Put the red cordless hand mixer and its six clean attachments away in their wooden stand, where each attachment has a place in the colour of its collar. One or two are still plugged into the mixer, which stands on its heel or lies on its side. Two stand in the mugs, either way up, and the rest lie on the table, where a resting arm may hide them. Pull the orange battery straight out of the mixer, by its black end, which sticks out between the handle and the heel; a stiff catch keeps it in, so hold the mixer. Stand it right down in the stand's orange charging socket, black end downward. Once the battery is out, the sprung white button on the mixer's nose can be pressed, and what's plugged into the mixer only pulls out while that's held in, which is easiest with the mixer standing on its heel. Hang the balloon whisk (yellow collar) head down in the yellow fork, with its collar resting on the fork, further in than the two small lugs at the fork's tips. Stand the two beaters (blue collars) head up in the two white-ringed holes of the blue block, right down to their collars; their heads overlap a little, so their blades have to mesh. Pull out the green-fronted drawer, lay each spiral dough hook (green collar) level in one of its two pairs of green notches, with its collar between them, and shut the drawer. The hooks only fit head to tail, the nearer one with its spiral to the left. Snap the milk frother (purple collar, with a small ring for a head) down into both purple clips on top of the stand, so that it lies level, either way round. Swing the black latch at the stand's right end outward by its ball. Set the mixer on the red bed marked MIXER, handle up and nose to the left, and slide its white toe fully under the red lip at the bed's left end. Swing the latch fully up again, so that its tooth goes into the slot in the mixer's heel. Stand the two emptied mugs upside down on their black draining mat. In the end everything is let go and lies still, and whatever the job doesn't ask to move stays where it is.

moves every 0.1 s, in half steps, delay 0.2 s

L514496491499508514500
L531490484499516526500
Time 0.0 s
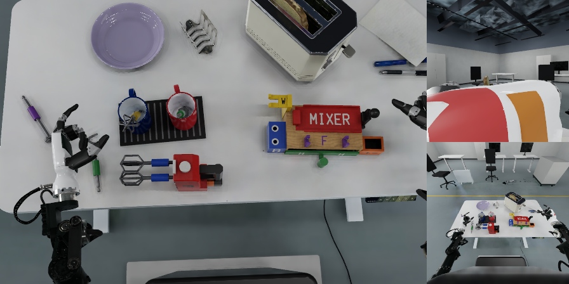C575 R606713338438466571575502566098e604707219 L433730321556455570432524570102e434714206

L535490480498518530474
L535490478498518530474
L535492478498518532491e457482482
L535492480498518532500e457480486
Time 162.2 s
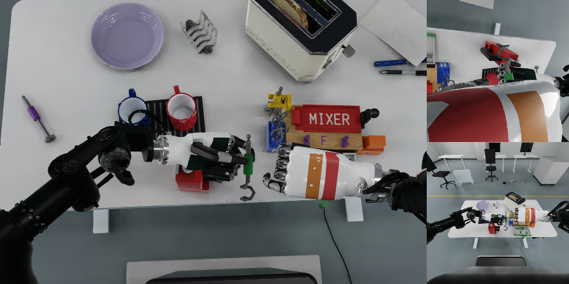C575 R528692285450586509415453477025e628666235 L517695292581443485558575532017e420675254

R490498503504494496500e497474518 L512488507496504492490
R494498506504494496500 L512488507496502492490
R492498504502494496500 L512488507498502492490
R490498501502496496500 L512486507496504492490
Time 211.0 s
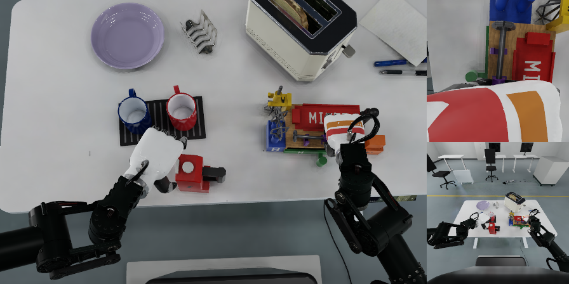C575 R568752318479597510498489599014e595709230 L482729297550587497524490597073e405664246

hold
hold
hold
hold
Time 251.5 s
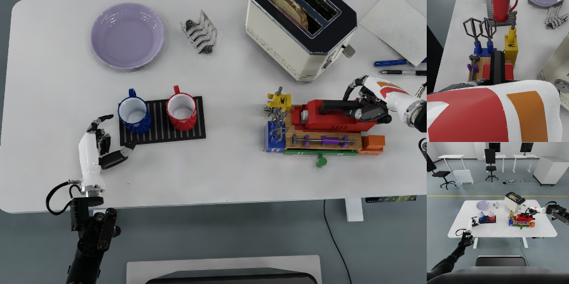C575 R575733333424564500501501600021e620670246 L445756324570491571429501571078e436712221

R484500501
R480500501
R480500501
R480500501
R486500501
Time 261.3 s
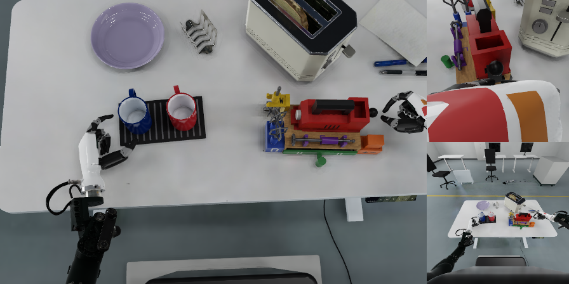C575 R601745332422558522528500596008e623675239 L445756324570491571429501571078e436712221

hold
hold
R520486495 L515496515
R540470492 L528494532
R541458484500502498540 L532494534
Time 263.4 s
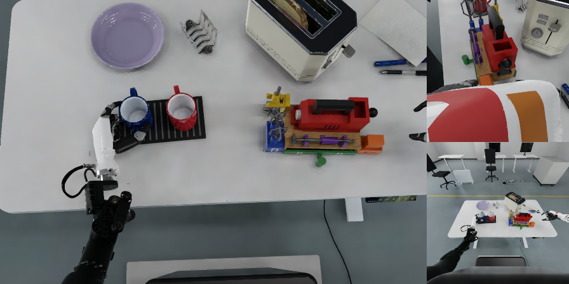C575 R612731322423559522528500596054e631662229 L453755334570491570429501571070e441710231

hold
hold
L500502500500500500506
hold
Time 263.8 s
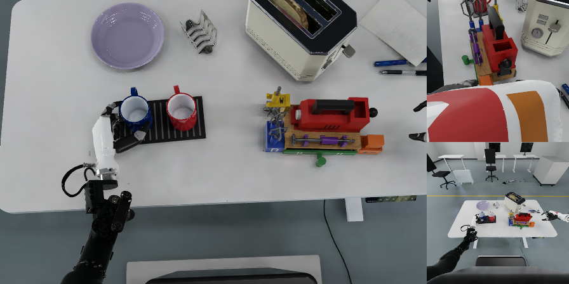C575 R612731322423559522528500596054e631662229 L453755334571492570430500571068e441710231

hold
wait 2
L496472500496498496500
L494442500495496490500
L488450497495492480500
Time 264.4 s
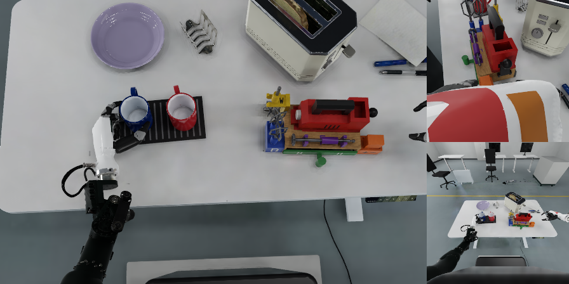C575 R612731322423559522528500596054e631662229 L452753334570492571429503570068e440710229

L482478497489486473500
L476490499488484469500
L476488501490486467500
L476492501490488467500
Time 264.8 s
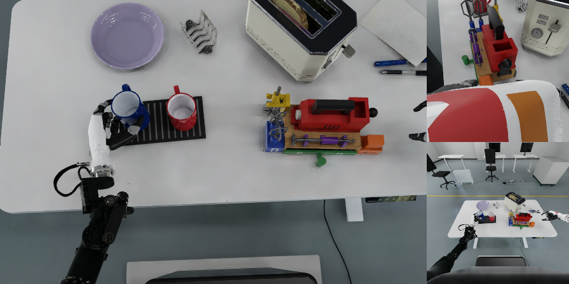C575 R612731322423559522528500596054e631662229 L450747334562487577425519564068e435711223

L474490501492488468500
L474490501492488468500
L474490501492488466500
L474490501496488466500
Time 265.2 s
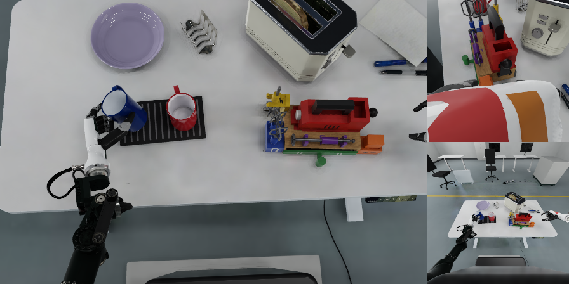C575 R612731322423559522528500596054e631662229 L444747334549479585428546553068e434712220

L476490501496488466500e486496499
L478492501496488466500e486496499
L480490503500490468500
L480490503502488466500
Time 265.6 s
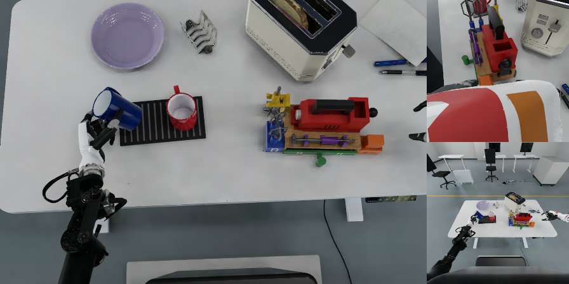C575 R612731322423559522528500596054e631662229 L440746334535473590439566544068e433712219

L478494501500488464500
L478496501500488464500
L480496501502486466500e496498500
L484498501504486466500e498500500
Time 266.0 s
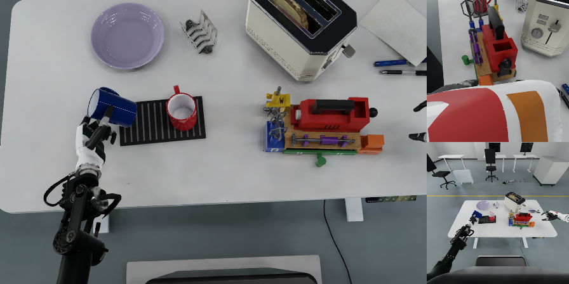C575 R612731322423559522528500596054e631662229 L436745334521466592453579540068e434712219

L484496501504486468500
L484494503504484466500
L488496501504484466500
L490498501504482466500
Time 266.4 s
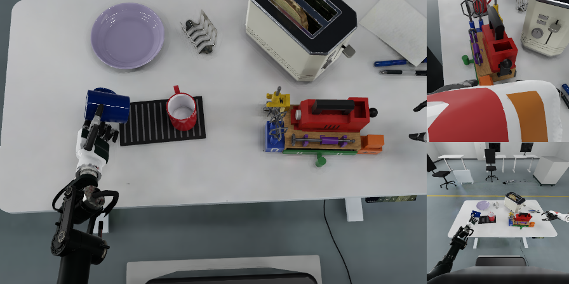C575 R612731322423559522528500596054e631662229 L433745334499462592474589537068e436712219

L490498501504482466500e504500502
L490500501502482468500e500500502
L494498504501484472500
L500496504504482468500
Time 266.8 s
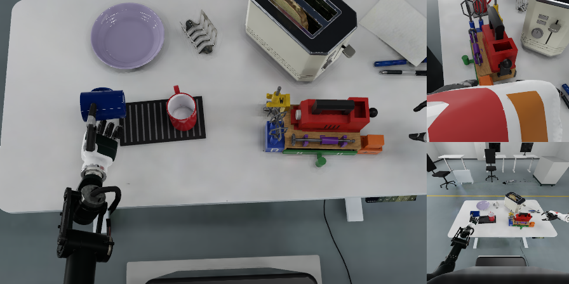C575 R612731322423559522528500596054e631662229 L431745334478464591492593535068e439713219

L498494504504480466500
L500496504502482466500e508500504
L502494506500482468500e500498506
L506496506500484470500
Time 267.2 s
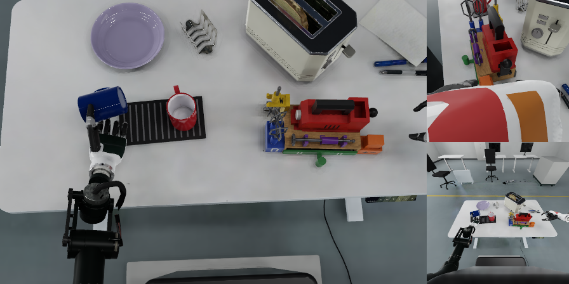C575 R612731322423559522528500596054e631662229 L432746334457472586512592536068e444714220

L510494507500484468500
L506498504498484466500
L506496504500486466500e504498506
L508496504500488466500e496498506
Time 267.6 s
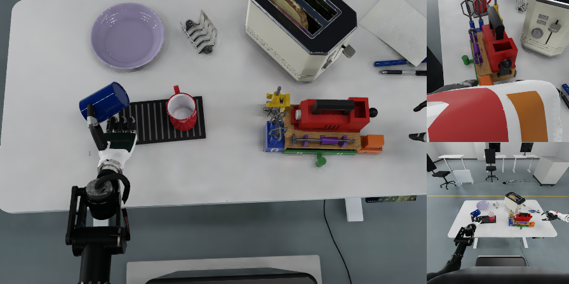C575 R612731322423559522528500596054e631662229 L434747335444484581528589536068e446714221

L510498505498490468500
L512498505498490466500
L512498507498490464500
L512498507500492464500e494498508
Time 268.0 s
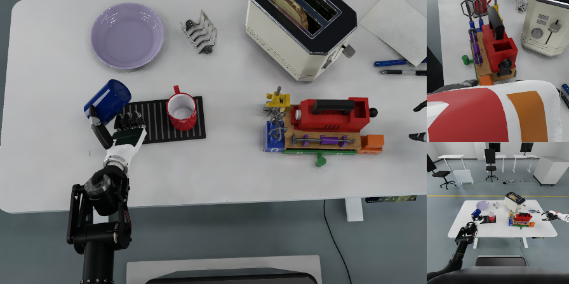C575 R612731322423559522528500596054e631662229 L437748335435505576550578537068e447714222

L512498505500494466500
L512500505500496466500
L514500505502494462500
L514502505502496464500
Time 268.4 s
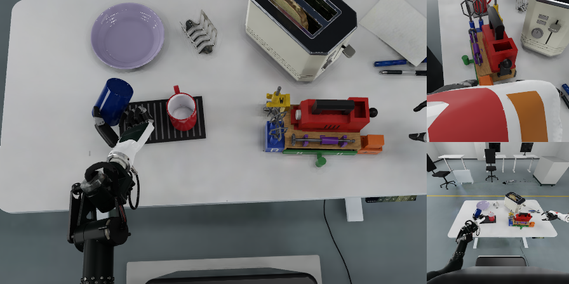C575 R612731322423559522528500596054e631662229 L440749336436522573566565539068e448714223

L514504503502498464500e484498503
L514504503504498464500e478498503
L512506503504498466500
L514506503504500464500
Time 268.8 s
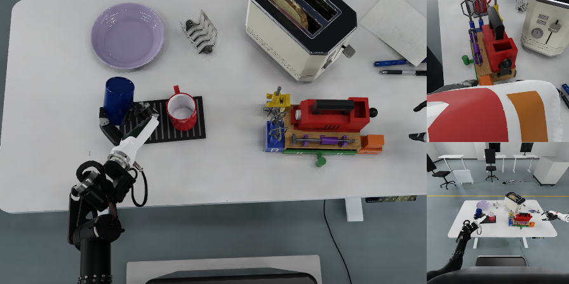C575 R612731322423559522528500596054e631662229 L444750336443538573581542541068e447713224

L514504505506500464500
L512506503508498464500
L512506503508498464500e474494507
L506512502505498478500e470492508
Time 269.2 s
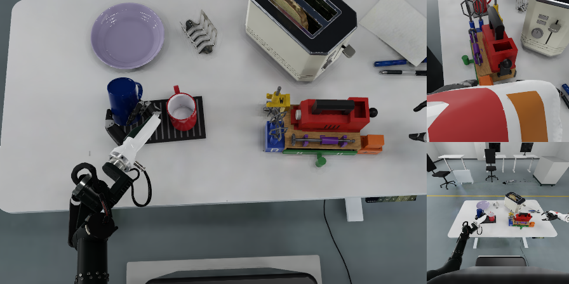C575 R612731322423559522528500596054e631662229 L448751337455549575589517542068e446713225

L500518502502502496500
L502514502500500496500
L500510502
L502510502502500496500e481492511
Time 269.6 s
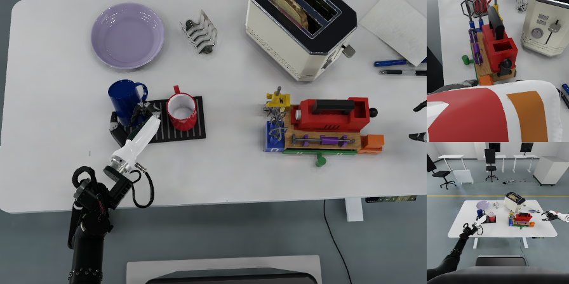C575 R612731322423559522528500596054e631662229 L450754337462553576590503543068e442712227

L502512502e477490515
L498512502500502500500
L500504502
L498498502
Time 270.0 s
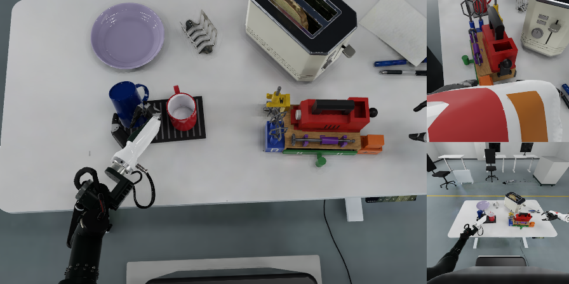C575 R612731322423559522528500596054e631662229 L450757337464553576590500543068e440711228

L498498502
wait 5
L496508508
L493516514
L495512510
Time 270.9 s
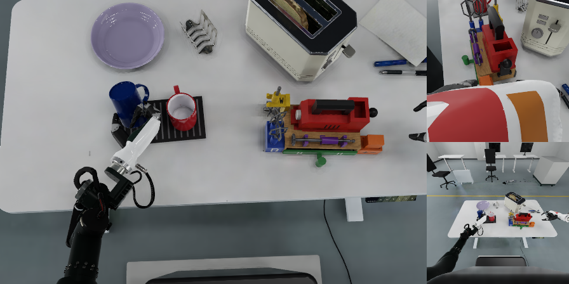C575 R612731322423559522528500596054e631662229 L450757337464554577590500543068e440710230

L500508500
L504510492
L507512490
L507514488e490498497
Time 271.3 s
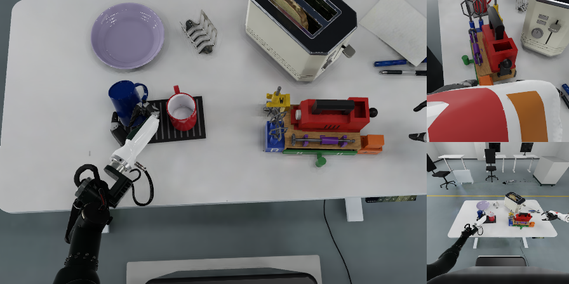C575 R612731322423559522528500596054e631662229 L449759338464553577590500543068e439708233

L505514488e488498497
L507518486
L505518486
L505518488
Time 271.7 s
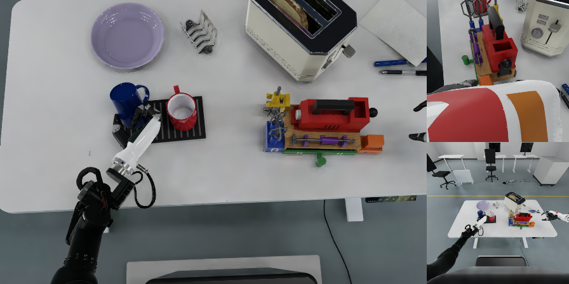C575 R612731322423559522528500596054e631662229 L450760338464552577590499543068e439708233

L505518488
L505518488
L505518488
L505518488
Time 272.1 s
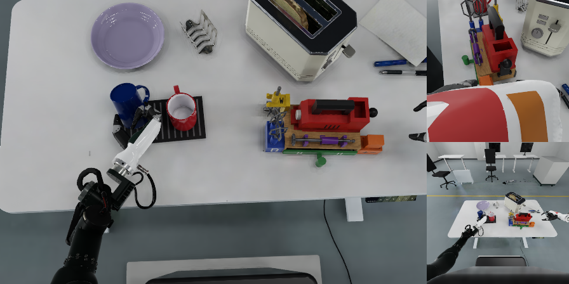C575 R612731322423559522528500596054e631662229 L450760337464552578590498543068e439708233

L505518488494502500500
L503518488494502500500
L503518490
L503518490
L503518490
L503518490
L503518490
L503518490
L503518486494500500508
L505520484
L505520482
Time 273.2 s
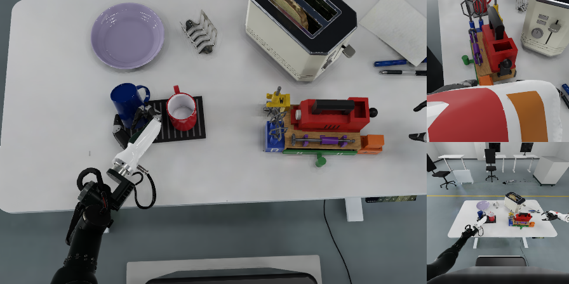C575 R612731322423559522528500596055e631662229 L450760337464552577590498543068e439708233

L505522480
L503522482
L503522486
L501522488
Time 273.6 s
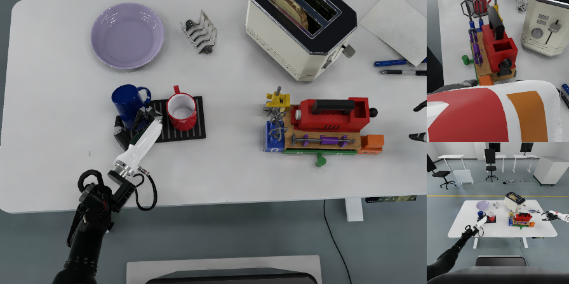C575 R612731322423559522528500596055e631662229 L451760336465552578590498543068e439709232

L501522486
L501522488
L501522488
L501522488
L501522488494500502500
L501522488494500502500
L501522488494500502500
L501522488494500502500
L501522486494500502500
L501522486494502502500
L501522488494502502500
L501522488494500502500
L501522488494500502500
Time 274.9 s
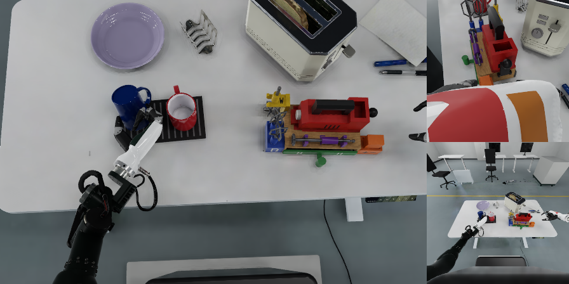C575 R612731322423559522528500596055e631662229 L451760336465552578590497543068e439709231

L501522488494500502500
L501522488494500502500
L501522488494500502500
L501522488494500502514
L501524488494502502500
L499524490494502502493
L500506500498500500491
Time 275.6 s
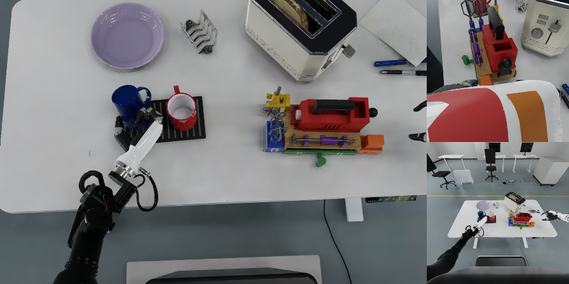C575 R612731322423559522528500596055e631662229 L451762335464553577591499542072e439709232

hold
hold
hold
hold
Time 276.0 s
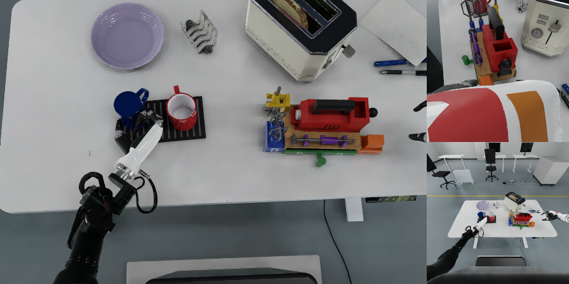C575 R612731322423559522528500596055e631662229 L451763335464554576591500543068e439709232

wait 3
L500500500500500500517
L500500500500500500517
L498500500500500500508
hold
hold
